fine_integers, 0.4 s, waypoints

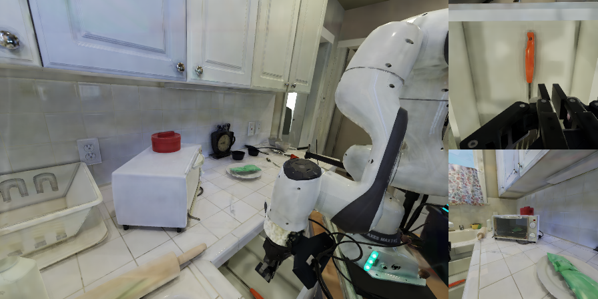R 304 237 -24, 6 -11 -99, 46 89 -7, 12. Camera 326 628 448, 30 -90 -30, -94 -33 6
30369,23674,-2398,7161,29700,-1395,1150

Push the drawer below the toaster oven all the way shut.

24467,26530,-1439,7200,29616,-1410,986
